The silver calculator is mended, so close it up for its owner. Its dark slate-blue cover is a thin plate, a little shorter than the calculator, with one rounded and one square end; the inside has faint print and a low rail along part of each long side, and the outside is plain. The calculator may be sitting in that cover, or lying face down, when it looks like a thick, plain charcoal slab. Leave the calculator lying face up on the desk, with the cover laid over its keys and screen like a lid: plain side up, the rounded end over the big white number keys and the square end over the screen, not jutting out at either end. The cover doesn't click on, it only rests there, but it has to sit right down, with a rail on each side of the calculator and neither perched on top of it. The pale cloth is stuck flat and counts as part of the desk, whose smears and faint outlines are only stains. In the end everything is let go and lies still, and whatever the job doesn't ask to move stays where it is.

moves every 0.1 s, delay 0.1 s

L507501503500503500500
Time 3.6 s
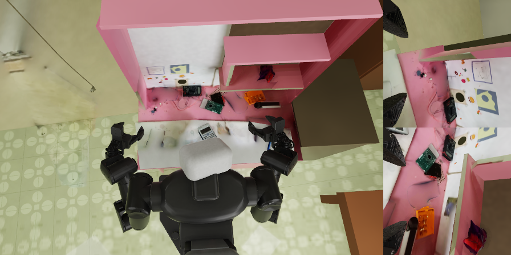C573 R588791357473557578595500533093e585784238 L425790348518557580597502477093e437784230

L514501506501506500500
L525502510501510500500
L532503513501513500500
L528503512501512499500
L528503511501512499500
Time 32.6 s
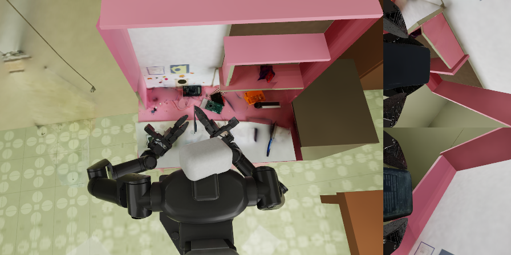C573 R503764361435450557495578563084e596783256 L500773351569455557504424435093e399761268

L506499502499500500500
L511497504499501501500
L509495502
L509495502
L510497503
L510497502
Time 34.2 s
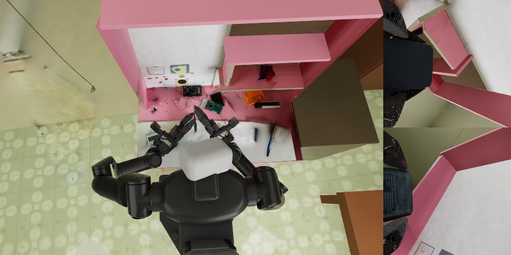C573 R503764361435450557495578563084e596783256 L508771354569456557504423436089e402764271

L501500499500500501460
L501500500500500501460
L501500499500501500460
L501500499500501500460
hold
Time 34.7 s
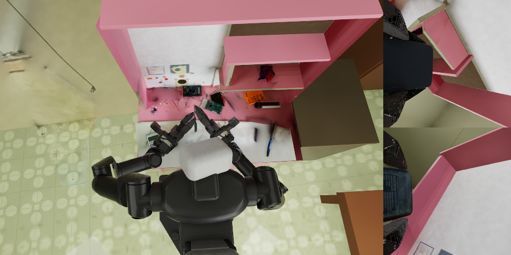C573 R503764361435450557495577563084e596783256 L508771354570456557504423436088e402764271

hold
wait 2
R500501499500499500514
R500501499500499500509
R500500500500500499507
R500500500 L498499502
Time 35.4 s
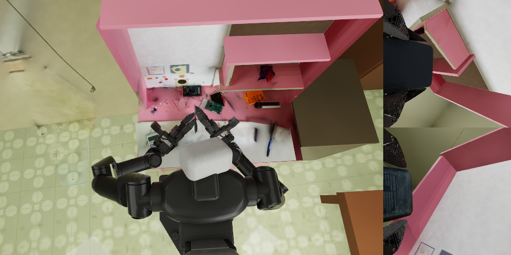C573 R503764361434450556495577563091e597783256 L509771353570457556504423436088e402764272

L498499501
L498499501
hold
R508503499
R515505497
R526506497 L497503499499499502490
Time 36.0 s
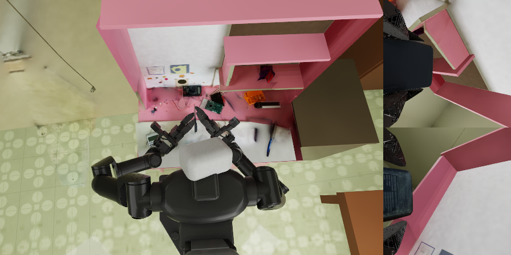C573 R505765360434450556495577563093e599782255 L509771353570457557504423436088e402763271

R533505496 L494506498497498503490
R530505497 L494506497497498503490
R529503499 L491511493496497506490
R533500501 L486515491494496509490
R535499503e515490493 L483517490494496509490
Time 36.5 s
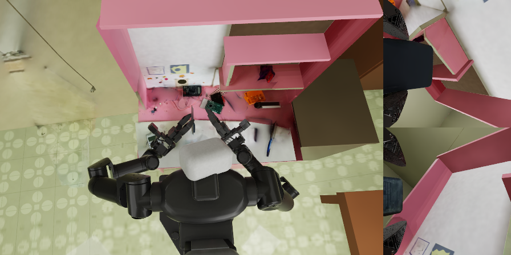C573 R521766359434450556495577563093e608777252 L504775352570467563515421441088e398759268

R535499503e514490492 L483517490494495509490
R537499504 L482518490493494510490
R536499503 L483517489493495509490
R535500503 L482518489493495509490
R536500503 L482519489492495510490
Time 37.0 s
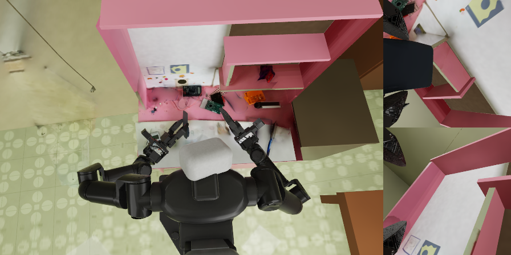C573 R539765359434450556495577563093e617770249 L494782349568485572534419452088e391751262

R536500504 L482518489493495510490
R536500504e511489497 L481517489493495510490
R536500503e509490497 L480520488492494511490
R532500503 L483517489493495510490
R524500503 L481519488492495510490
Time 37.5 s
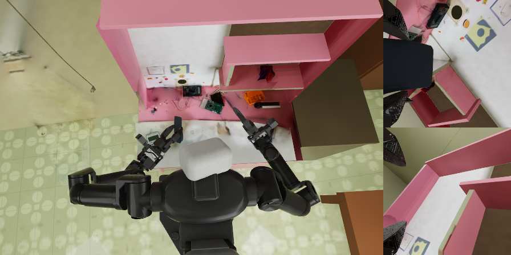C573 R557765360434450556495577563093e623765248 L484791345561507579554423465088e386743258

R519500502 L476522487491493513490
R512501501 L484516489494496509490
R505501501 L485515489494496508490
L478521488491494512490
L485516489493496509490
